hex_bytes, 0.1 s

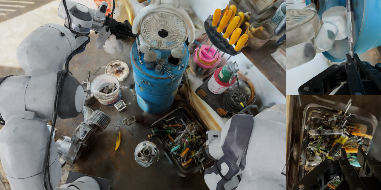R 314 1037 72, 0 100 0, -72 0 -69, 25. L -45 725 603, 87 49 -1, -48 87 7, 7. Camera 1286, -1 93 37, 100 1 0

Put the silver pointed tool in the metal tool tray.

800800800800800800B9C8177CB7637CC7FA7D1FF0
